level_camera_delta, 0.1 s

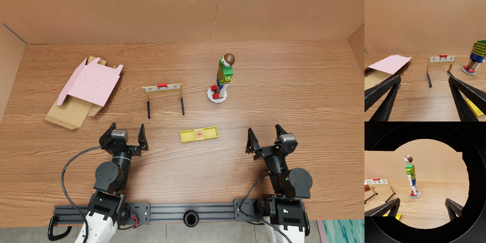R 265 613 198, -15 5 99, 99 7 14, 94. L -178 618 210, 7 9 99, 100 -4 -6, 94. Camera 784, 0 94 35, 100 0 0

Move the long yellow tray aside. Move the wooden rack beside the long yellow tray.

R488487500501489490500 L513490528500491498500
